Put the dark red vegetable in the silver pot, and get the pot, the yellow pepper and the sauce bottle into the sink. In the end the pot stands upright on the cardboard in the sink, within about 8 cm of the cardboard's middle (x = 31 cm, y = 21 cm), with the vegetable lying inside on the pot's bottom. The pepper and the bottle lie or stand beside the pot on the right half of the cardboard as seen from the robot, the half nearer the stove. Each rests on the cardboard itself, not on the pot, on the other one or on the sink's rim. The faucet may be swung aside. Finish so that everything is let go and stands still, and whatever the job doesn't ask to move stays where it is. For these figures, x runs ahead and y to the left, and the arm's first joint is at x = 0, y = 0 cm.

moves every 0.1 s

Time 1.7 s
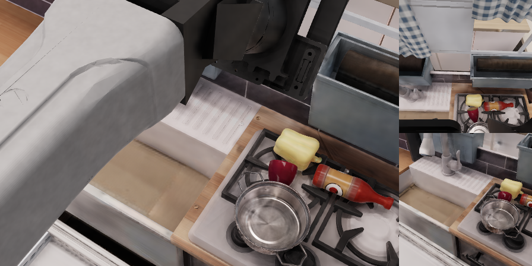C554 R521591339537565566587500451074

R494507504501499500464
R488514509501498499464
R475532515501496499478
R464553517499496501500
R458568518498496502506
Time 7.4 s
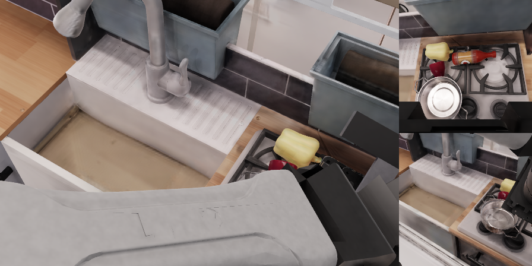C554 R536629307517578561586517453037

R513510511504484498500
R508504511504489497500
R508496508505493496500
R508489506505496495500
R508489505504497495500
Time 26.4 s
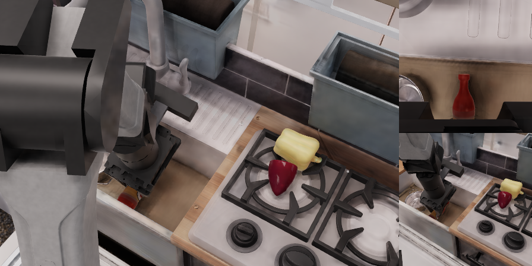C554 R477676350504594534588514454028

R499502500
R499502499
R499501496499500500518
R500501493499500500518
R500493491499499500515
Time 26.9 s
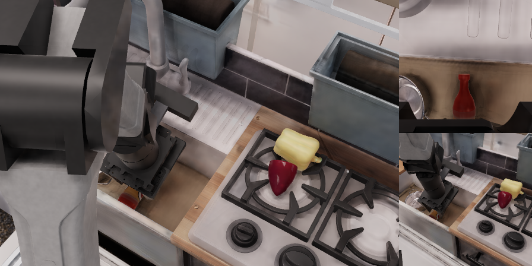C554 R477676350504594534588513454047

R501484489
R508467485501500498500
R515449486505501496500
R528437486510503492500
R537435484512504489500
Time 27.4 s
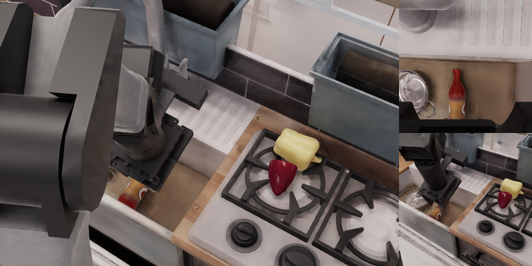C554 R483661347507592538587513453045

R546439478510505486500
R551444475508505484500
R555443478509505483500
R558441481510505482500
R557443482509503483500
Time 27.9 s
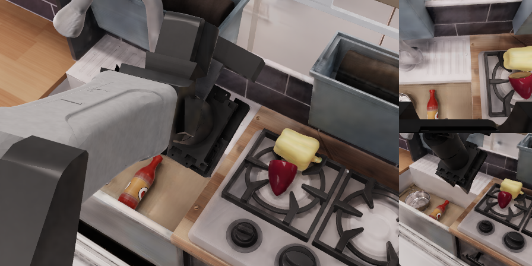C554 R504637341526582550584507446045

R555445483509502483500
R552452488508501484500
R548458491507501485500
R540474496505500488500
R533486500505499491500
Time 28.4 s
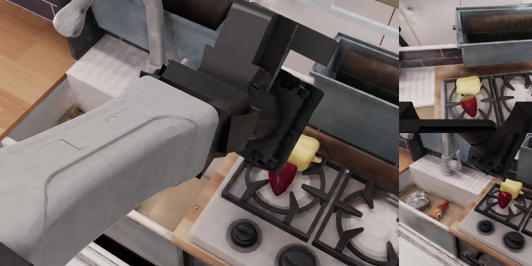C554 R526624337544571555580497440045

R523499506504497495500
R515511509502496498500
R505511507500496500500
R498506502499497501500
R497500499
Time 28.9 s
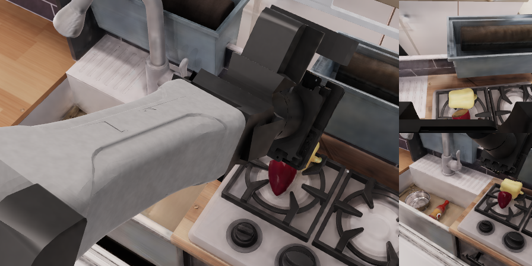C554 R532626340545569557581496441045

R497498499
R497498499
R498498499
R498498499
R498498499
R499498499
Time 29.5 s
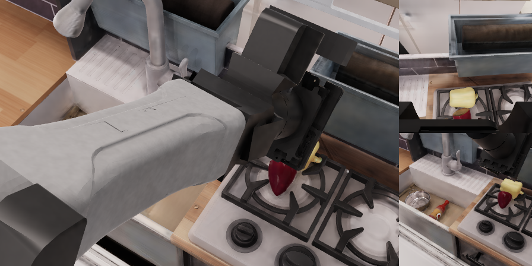C554 R531627340544569557581496442045

R499497499
R500497499
R500497499
R500498500
hold
hold
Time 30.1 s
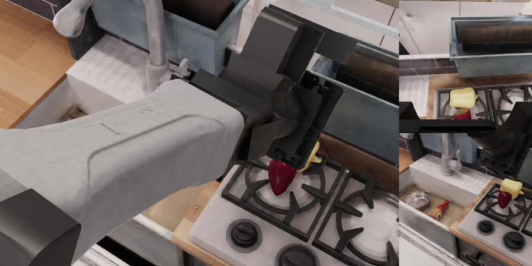C554 R531626340544569558582496442045

hold
hold
R503504503501500500529
R505508506501499500529
R507513508500498501517
R506521508498498502500
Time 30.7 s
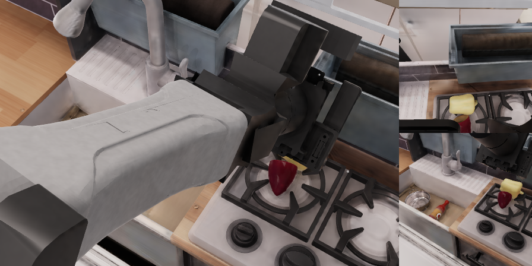C554 R533625342545566560582497442075

R506525509497498503500
R506523510498498503500
R507522511499497502500
R508521512500497502500
R509523513499497502500
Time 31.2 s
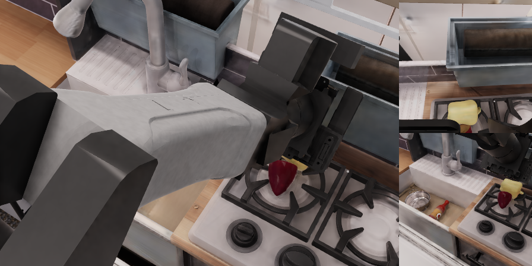C554 R536633346542567561583498445075

R509525513499497502500
R510523514500497502500
R511518515501497501500
R504517507499498502500
R497518499497498503500
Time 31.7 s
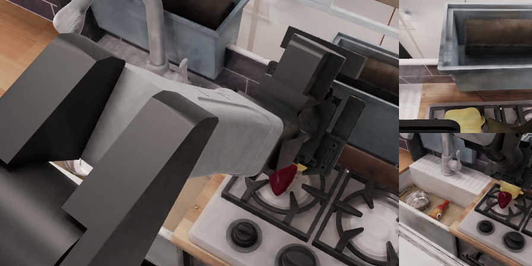C554 R538640349540567562585499447075

R496514498497499503500
R497514498497499502500
R497514498497499502500
R497514497497499502500
R497514498497500502500
R497514497497500503500
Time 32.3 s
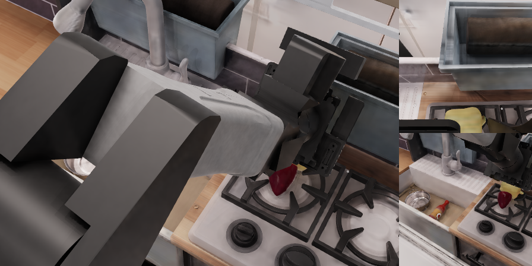C554 R538641349539568562585499448075

R498512498498500502500
R498507498
R499504499
R498503498
R498503498
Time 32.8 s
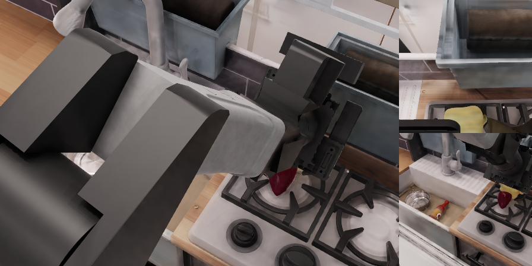C554 R538643348538569561585500448075

R498502499
hold
hold
hold
R500500500500500500460
R500500500500500500460
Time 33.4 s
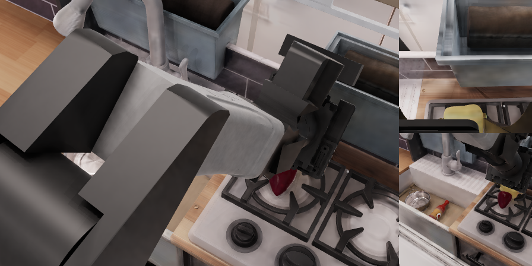C554 R537643348538570561585500448056

R500500500500500500473
R500500500500500500483
R500500500500500500483
R500500500500500500484
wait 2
R502494504501501499490
R503487509502501498490
R502477509502501498490
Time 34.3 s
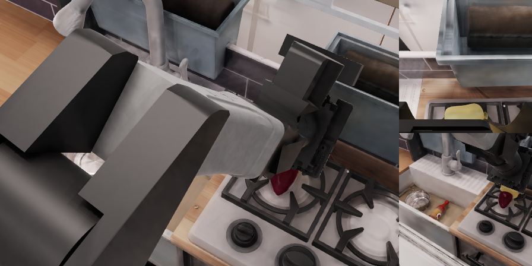C554 R537643348538570561585500448050

R501468508502502498490
R491456512503504496490
R482446518505506495490
R467450520506510493490
R457460518505515493490
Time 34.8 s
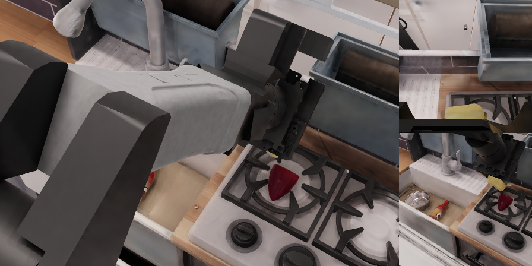C554 R525636351537573558585498448050

R447483510502520495490
R444504502500525497490
R447520493500529497490
R451531489500531497490
R463544490502532497490
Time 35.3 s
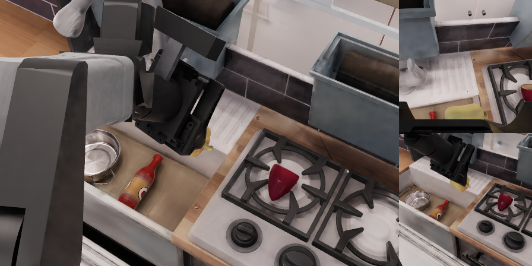C554 R497643352548575545574493433050

R472550492505533496490
R489553499508531495490
R499553507512528495490
R513545512512523495490
R520537513510518496490
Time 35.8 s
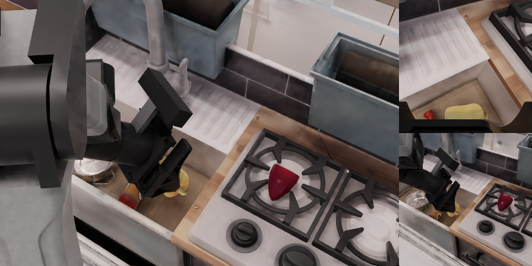C554 R491669351562572531551494414050

R518522516508511496490
R516512518507507497490
R510503513505504498490
R504503505502502500490
R501503502
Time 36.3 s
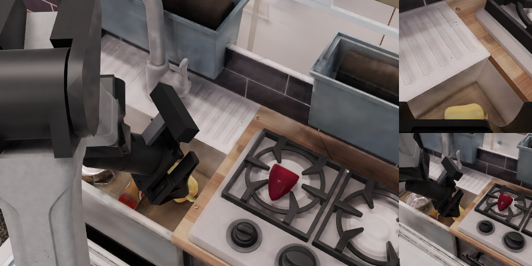C554 R494674352566569530545496411050

R501502502
R501502502
R501502502
R501502502
R501502502
R501502502
R501502502
R501501502501501501519
R500501502501501501519
R500501502500500501516
R499498504
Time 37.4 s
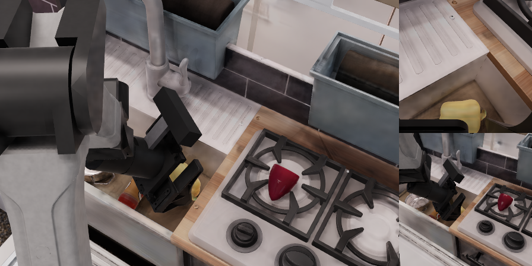C554 R495676351565570529545495411068

R499495506
R500494505
R500494505
R499492508503500499500
R499490510504500500500
R499482508503500500500
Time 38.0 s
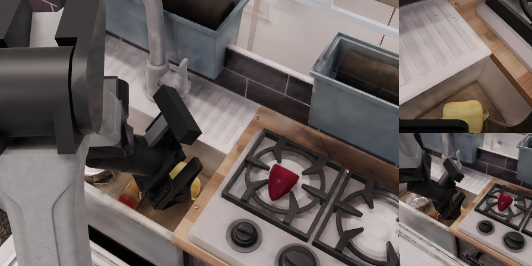C554 R495676352565570529545495411068

R498474506
R497459506503498500500
R495449509505497500500
R498438496502492501500
R501433483498488501500
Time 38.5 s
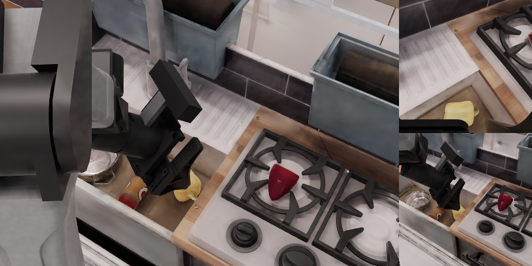C554 R494659351563571531547496412068

R512433471496480501500
R525441461493476502500
R538452454489472502500
R543459455487468502500
R544468461487466501500
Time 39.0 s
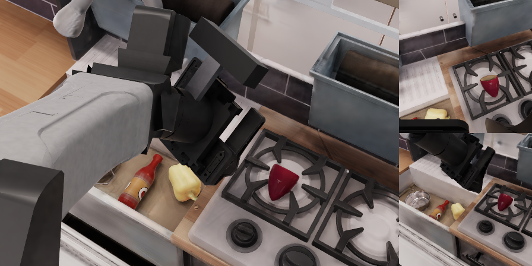C554 R511632337553574541564496423068

R542473468488464501500
R534484482490466501500
R529488494494469501500
R519502505497474501500
R513516509496480502500
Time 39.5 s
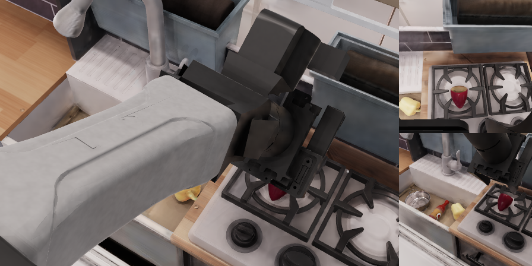C554 R527628329539580546583492444068

R505517509497486502500
R501508506498491501500
R502498505501494499500
R503497504501496499500
R503497503501497498500
